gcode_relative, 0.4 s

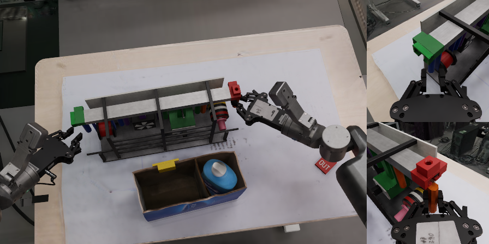R 557 -205 127, 65 72 -26, 74 -67 0, 14. L 508 209 144, 69 -59 -43, -65 -76 0, 19. Camera 175 -16 1030, 35 -5 -93, -13 -99 0

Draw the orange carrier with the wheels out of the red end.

T1 G91 G1 X0.6 Y-25.1 Z-0.8 A0.0 B0.0 C0.0 S0.0
T2 G91 G1 X-1.4 Y5.3 Z14.3 A-0.3 B1.0 C1.6 S19.8
